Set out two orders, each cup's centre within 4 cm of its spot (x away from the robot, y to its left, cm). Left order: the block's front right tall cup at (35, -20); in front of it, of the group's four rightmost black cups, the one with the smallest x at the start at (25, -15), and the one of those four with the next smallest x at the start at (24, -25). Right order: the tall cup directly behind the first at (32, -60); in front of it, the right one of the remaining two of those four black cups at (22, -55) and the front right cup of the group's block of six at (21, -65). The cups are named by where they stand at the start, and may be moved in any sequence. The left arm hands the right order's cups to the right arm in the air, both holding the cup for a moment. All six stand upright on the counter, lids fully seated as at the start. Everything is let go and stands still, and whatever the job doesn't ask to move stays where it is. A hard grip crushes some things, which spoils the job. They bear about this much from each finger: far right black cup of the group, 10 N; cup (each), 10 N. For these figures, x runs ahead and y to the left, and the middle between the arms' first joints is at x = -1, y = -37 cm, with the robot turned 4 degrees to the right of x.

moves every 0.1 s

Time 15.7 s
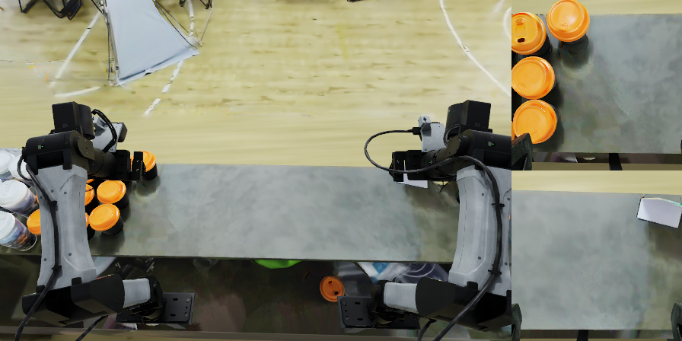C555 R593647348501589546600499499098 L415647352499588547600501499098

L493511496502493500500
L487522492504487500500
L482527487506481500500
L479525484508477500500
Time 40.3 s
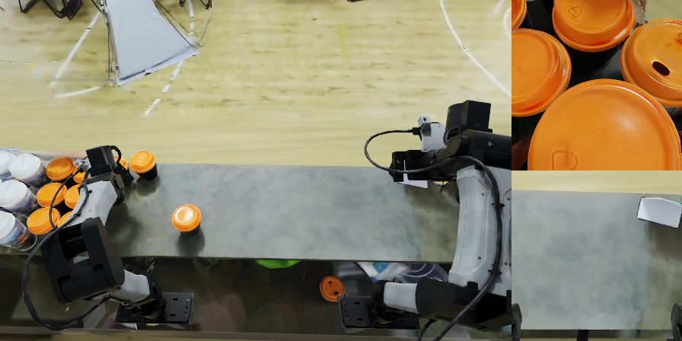C555 R593647348501589546600499499098 L379693367448574543564500577088

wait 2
L514496501500501500500
L529492502500503500500
L539486504501503501500
L542483506503502501500
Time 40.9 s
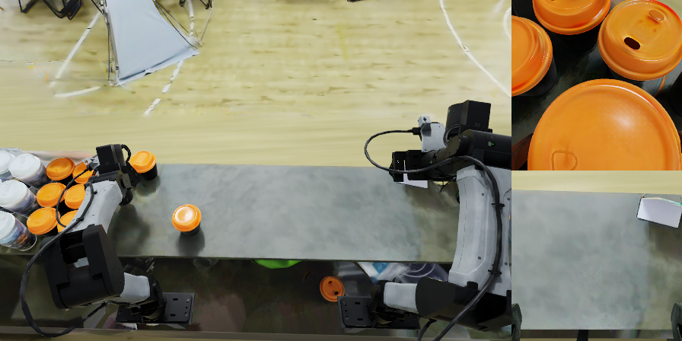C555 R593647348501589546600499499098 L388691367451576544569502573088

L539484505503500501500
L538485503503500501500
L538486503503499501500
L539485503503499501500
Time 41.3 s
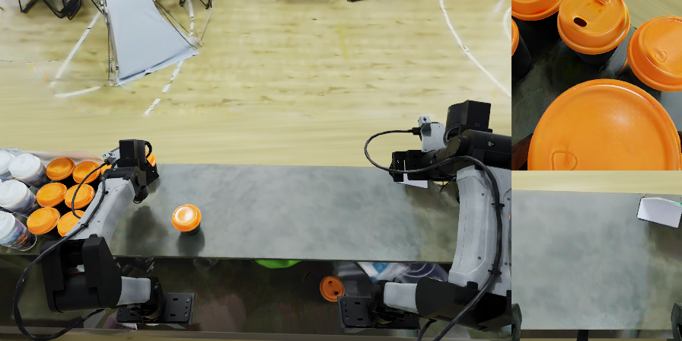C555 R593647348501589546600499499098 L402686368454576546573502568088

L538485504504499502500
L538485503504499502500
L537487501504499501500
L537488501504498501500
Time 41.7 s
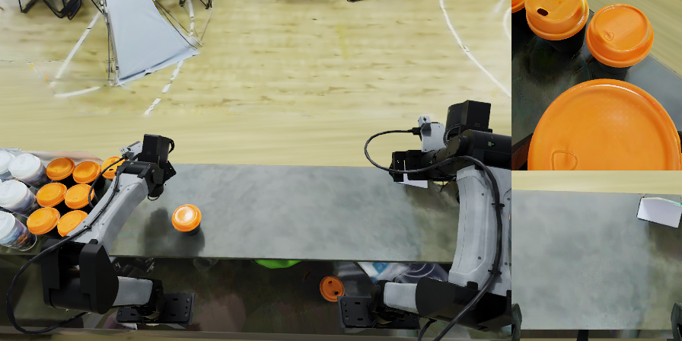C555 R593647348501589546600499499098 L416681369457575550576501565088

L537490501503498501500
L537492501502498501500
L537496501502499502500
L537498500502499502500
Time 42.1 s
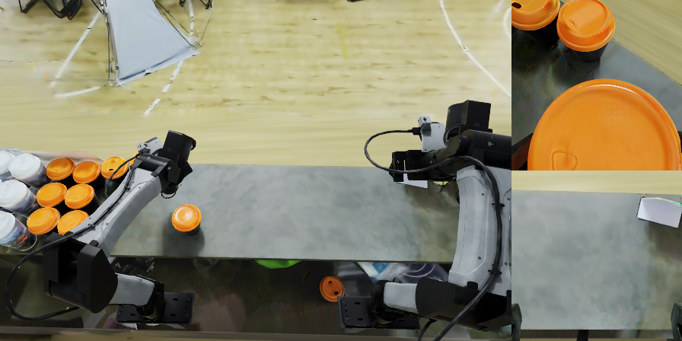C555 R593647348501589546600499499098 L429677368459575552579500561088

L536498498501499502500
L536498498502499502500
L536499497502499502500
L535501495502499502500
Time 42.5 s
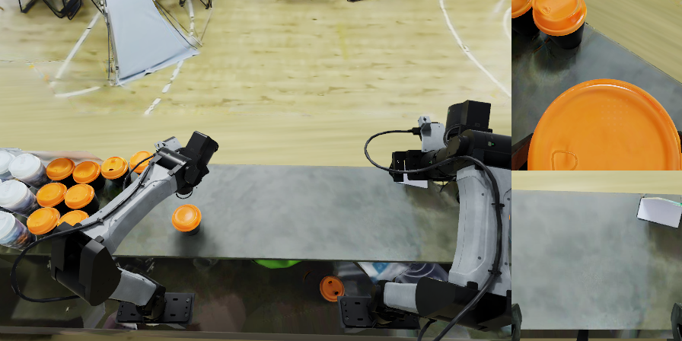C555 R593647348501589546600499499098 L442674366461575554582500558088

L534503493502499502500
L534504492502500502500
L533506488502500502500
L532507486502500502500
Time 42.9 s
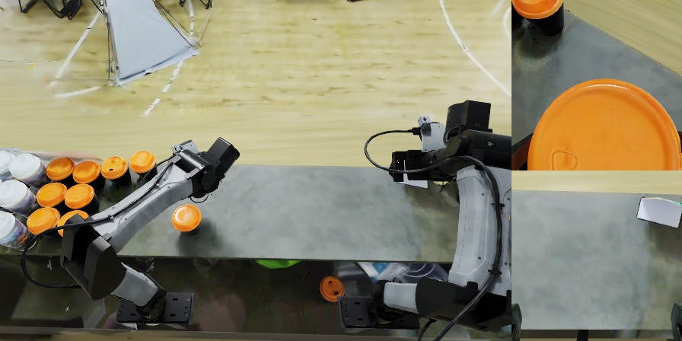C555 R593647348501589546600499499098 L453674362464575555584500554088

L530510481503500502500
L529513477503500502500
L526517473503500502500
L523521471502500503500
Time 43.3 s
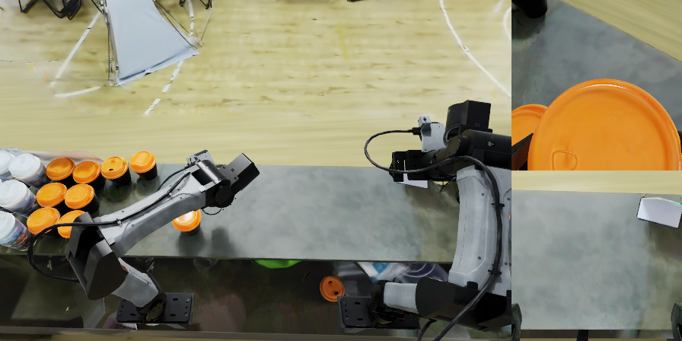C555 R593647348501589546600499499098 L464675354469575558587497550088

L518527472501499504500
L514532474501499505500
L510537479501498505500
L507539482501499506500
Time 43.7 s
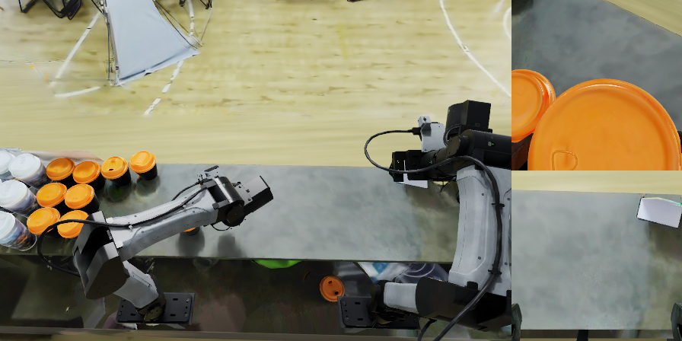C555 R593647348501589546600499499098 L470681346470575559588497548088

L503541487501498506500
L502541491502499505500
L499532494502499505500
L496530495501499506500
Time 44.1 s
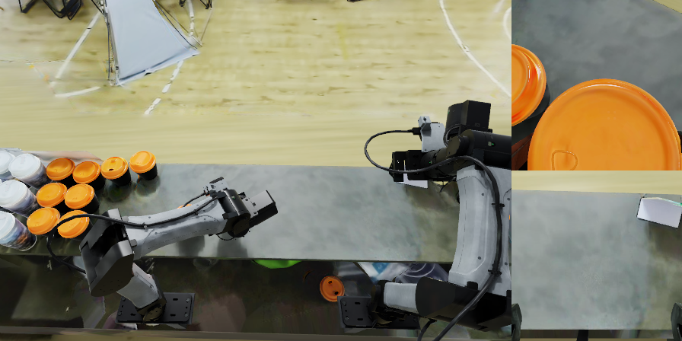C555 R593647348501589546600499499098 L472689344470575559587497549088

L496529497502499506500
L495530497501499507500
L494528496501500507500
L495523496501500506500
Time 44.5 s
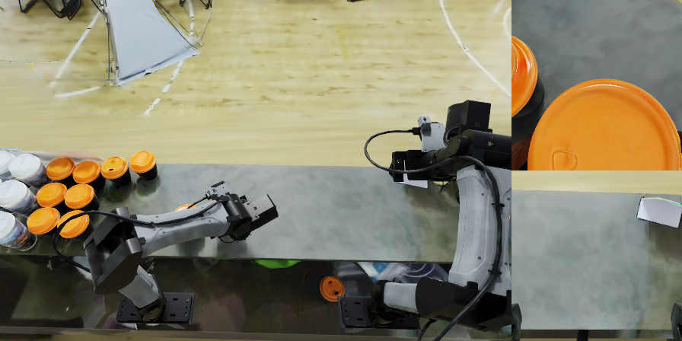C555 R593647348501589546600499499098 L473694344470575558587496549088

L494522496501500506500
L494522496501500506500
L494523496501500507500
L494523496501500507500
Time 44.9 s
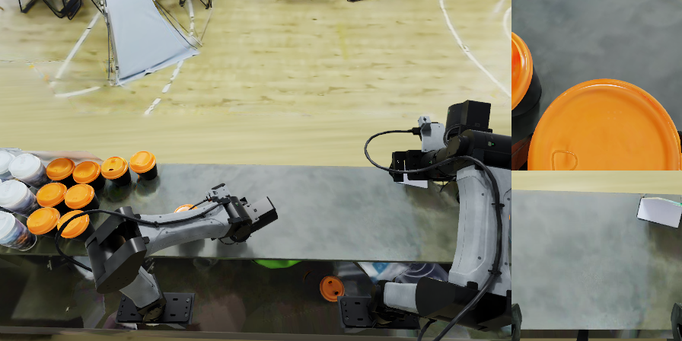C555 R593647348501589546600499499098 L473697344470575559587496549088

L494522496501500506500
L493518496501500506500
L493515496501500506500
L493514496501500506500
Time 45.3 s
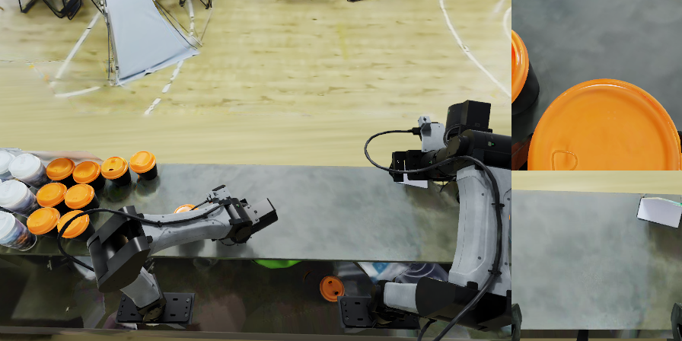C555 R593647348501589546600499499098 L473699344470575559587496549088

L493514496501500506500
L493514496501500506500
L494513496501500506500
L495510497501500505500
L497505499501500503500
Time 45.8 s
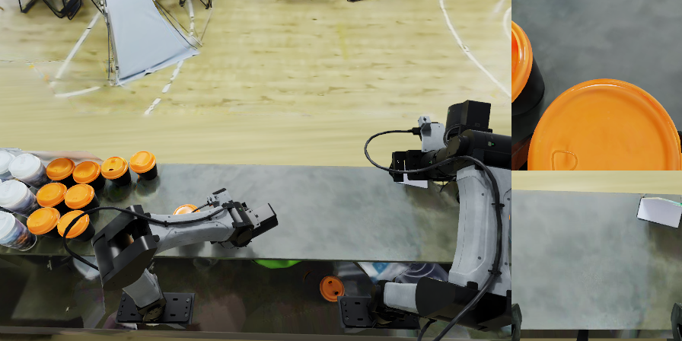C555 R593647348501589546600499499098 L471702343467574559587500549088

L499502500
hold
hold
hold
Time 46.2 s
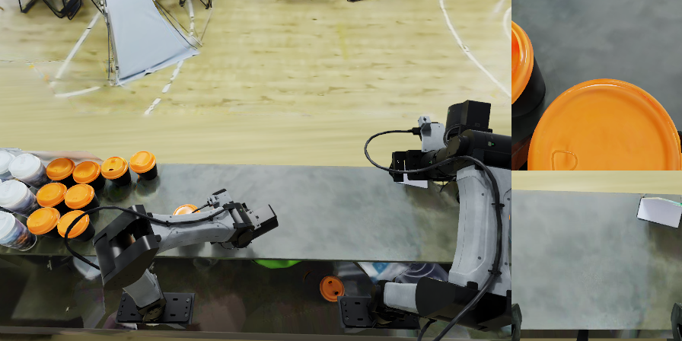C555 R593647348501589546600499499098 L471702343466573559587501549088

hold
L500500499500500500510
L500500499500500500510
L500500500500500500506
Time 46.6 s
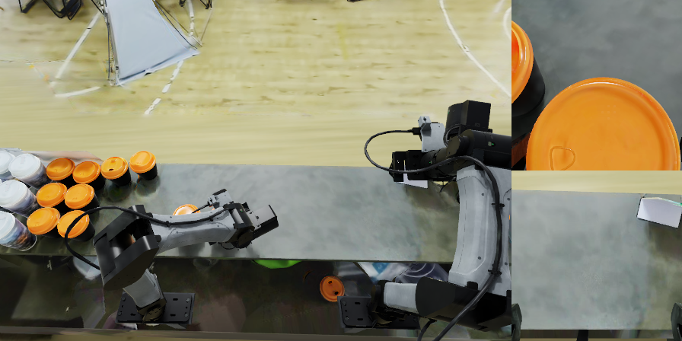C555 R593647348501589546600499499098 L471702343466573559587500549097

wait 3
L501498497
L502495495
L505489491
L508482488
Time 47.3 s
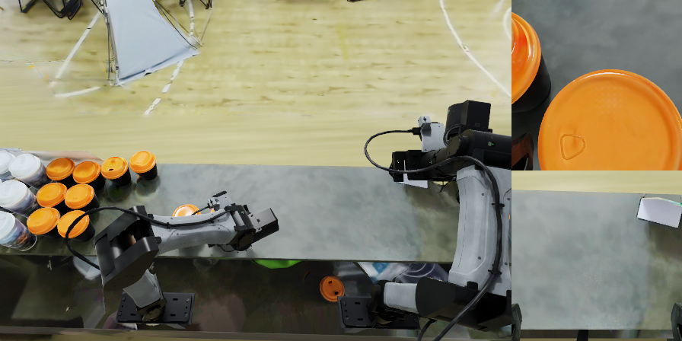C555 R593647348501589546600499499098 L471702341465573559587504548097

L514470486501499497500
L519462485502499495500
L511464487502498494500
L501468490502496493500
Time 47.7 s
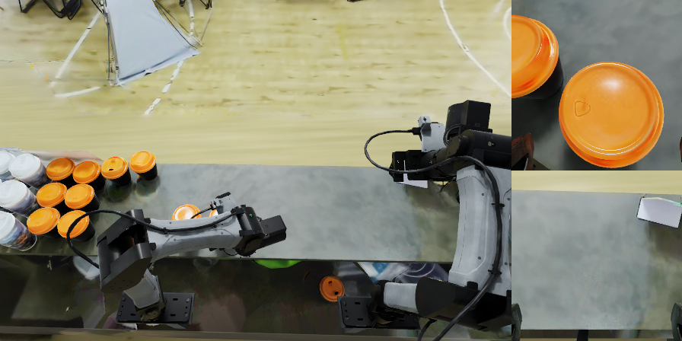C555 R593647348501589546600499499098 L473693335462572559588507548097

L483475494502495493500
L474478496502495491500
L463483497501495493500
L455489498500494497500
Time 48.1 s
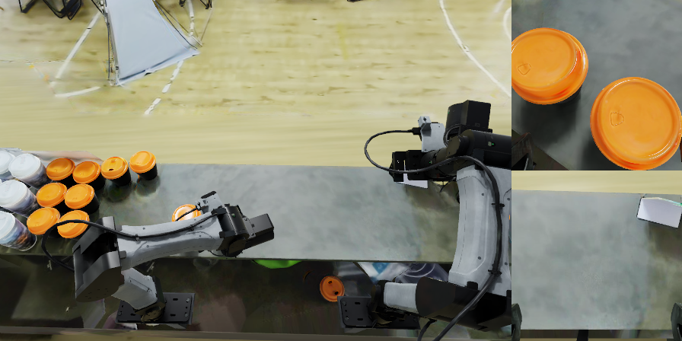C555 R593647348501589546600499499098 L465688334465572559586500552097

L453492498499494499500
L453492498499496500500
L453491498499497500500
L453491498499497501500
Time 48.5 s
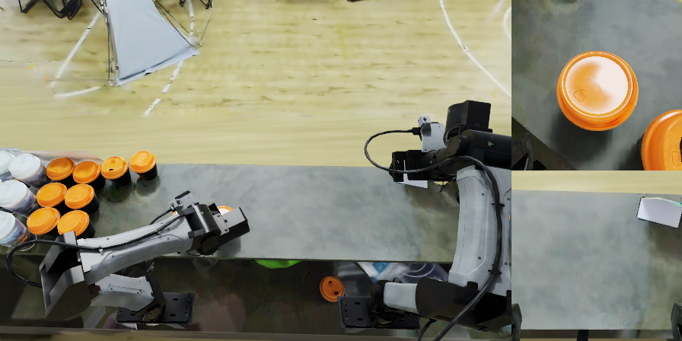C555 R593647348501589546600499499098 L450686333462573557582497558097

L453492498498498501500
L453493497498498502500
L453493497498499502500
L455493497498499502500
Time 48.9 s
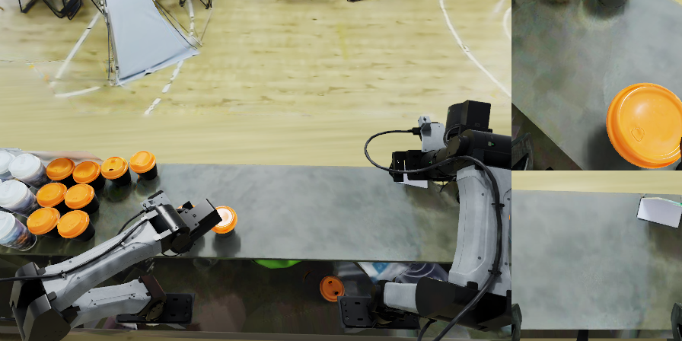C555 R593647348501589546600499499098 L434684332458573554577497564097

L455494497497500503500
L457495497497501502500
L458496496496502503500
L459497495495503503500
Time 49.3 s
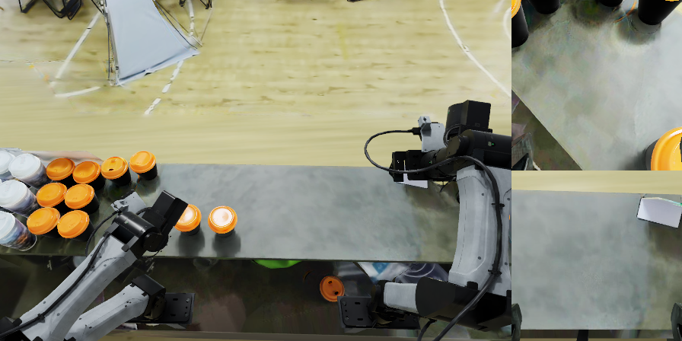C555 R593647348501589546600499499098 L418682332453571553571495570097

L460498495494504503500
L462498495493506502500
L464500495493507501500
L466500496493509501500
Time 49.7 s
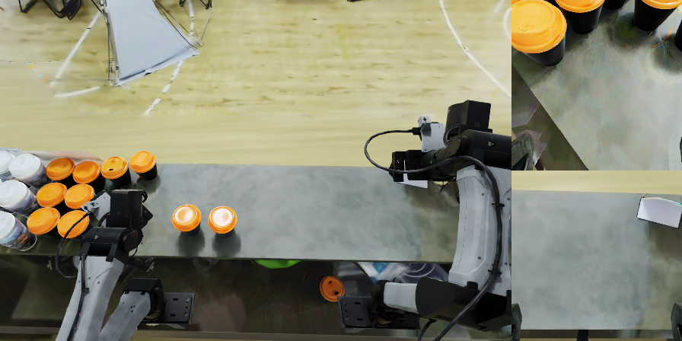C555 R593647348501589546600499499098 L401680330447571548564496576097

L468500497494510500500
L470499500495511499500
L471498502496511499500
L471498505497510499500
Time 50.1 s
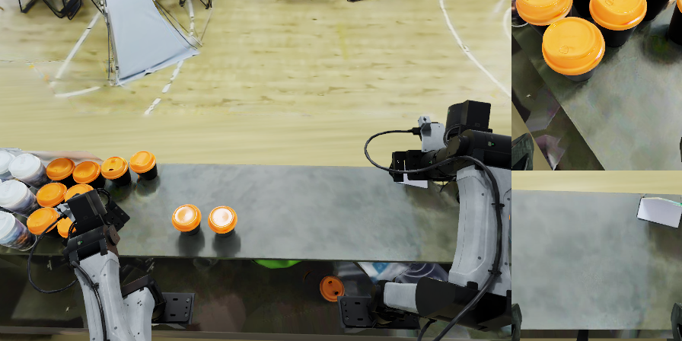C555 R593647348501589546600499499098 L387680327445573542561500579097

L470496506499509499500
L468491507501508499500
L466486508503507500500
L463480510504507501500
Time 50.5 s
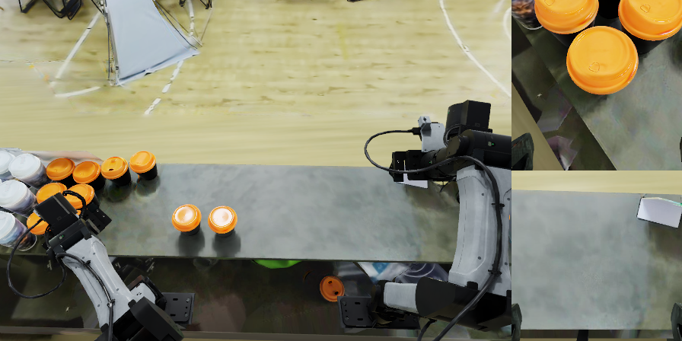C555 R593647348501589546600499499098 L374683326447576537560502580097

L462478510505506502500
L460477509505505503500
L460478508505504503500
L458476508505503504500
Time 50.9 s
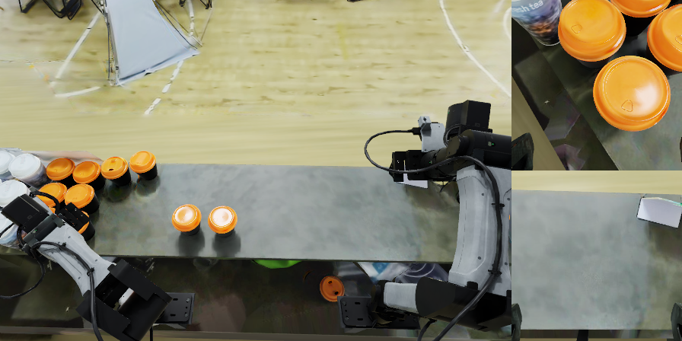C555 R593647348501589546600499499098 L361682326448577536558501582097

L457476507505503504500
L456477507505502504500
L455477506505502504500
L455476506505502504500
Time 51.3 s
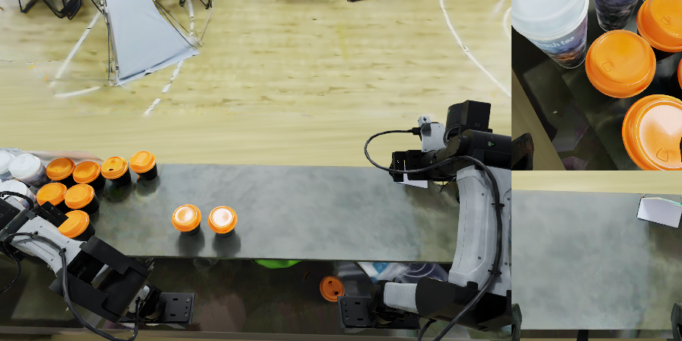C555 R593647348501589546600499499098 L346681325447578534555501584097

L454476505504501504500
L455476505504501505500
L468478505504502505500
L471480505504502505500
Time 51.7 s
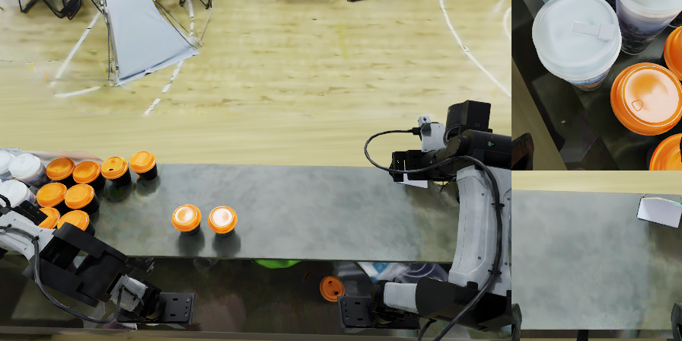C555 R593647348501589546600499499098 L335680325446578532552501585097

L472480505505502505500
L470481505505502504500
L478482504504502504500
L481484506504503504500
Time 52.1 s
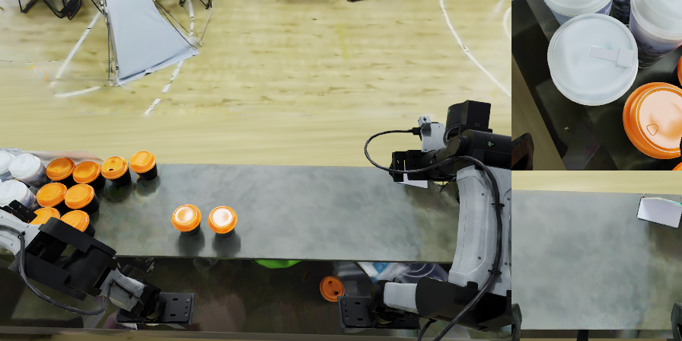C555 R593647348501589546600499499098 L328680326445577531551501586097

L483485507504503504500
L483486506504503504500
L484487505504503504500
L484485505504503505500
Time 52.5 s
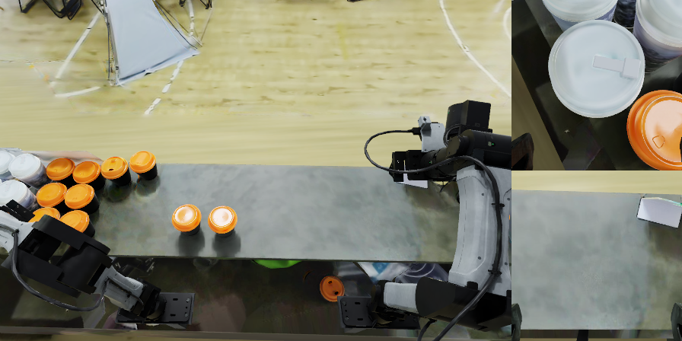C555 R593647348501589546600499499098 L325681326445577531550501586097

L484485506504503505500
L485485506504503504500
L487485505504503504500
L489483504504503504500
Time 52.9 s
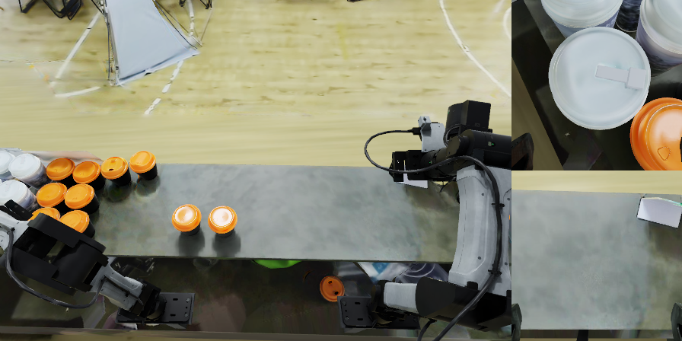C555 R593647348501589546600499499098 L323682327445577531550501586097

L490482504504503504500
L491482504504503504500
L492483503504503504500
L492483503504503504500
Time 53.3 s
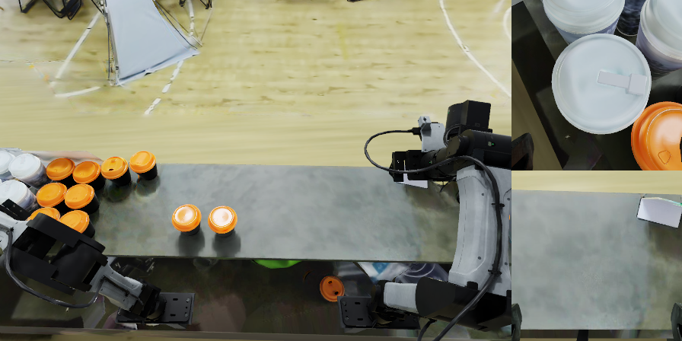C555 R593647348501589546600499499098 L322681327444576532550501586097

L494486503503503503500
L497491503502502502500
L499496502
hold
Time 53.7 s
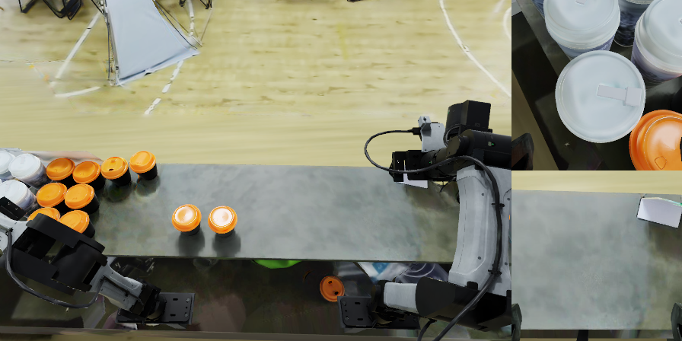C555 R593647348501589546600499499098 L321678328443574535552500585097

hold
hold
hold
L495512502500501501500
L491524504500503501500
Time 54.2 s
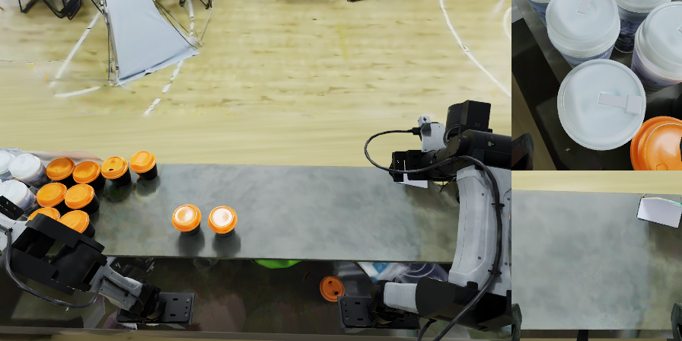C555 R593647348501589546600499499098 L318677329440571536553501585097

L495529502499503498500
L501539502498503494500
L501537503498502494500
L501534504498501495500
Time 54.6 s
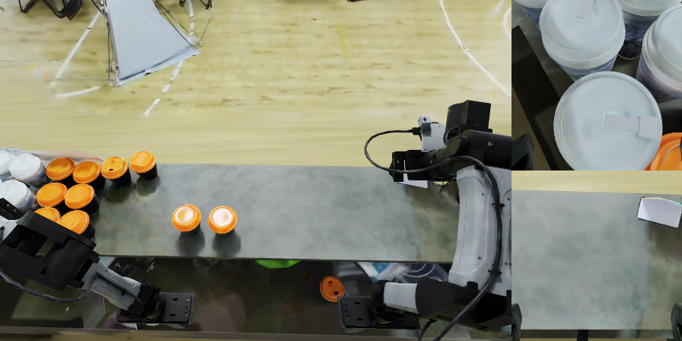C555 R593647348501589546600499499098 L314683330441571538555501584097

L504529502498501495500
L504523503498501495500
L502520504498501496500
L500517506499500496500
